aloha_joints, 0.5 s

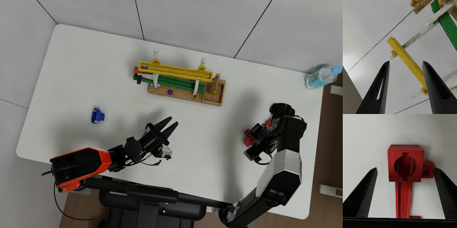R joints -5 114 -96 76 5 -151, 302 -348 60, -14 9 -99, 58 81 0, 71. L joints -60 109 -33 -77 20 135, 295 -14 149, 80 -60 -4, 38 56 -73, 44. Camera 163 -35 1047, 17 3 -98, 21 -98 1
[-1.044, 1.908, -0.577, -1.347, 0.352, 2.356, 0.46, -0.081, 1.989, -1.673, 1.320, 0.094, -2.633, 0.76]

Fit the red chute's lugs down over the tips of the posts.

[-1.044, 1.908, -0.577, -1.347, 0.352, 2.356, 0.48, -0.067, 1.971, -1.498, 1.161, 0.095, -2.619, 0.76]
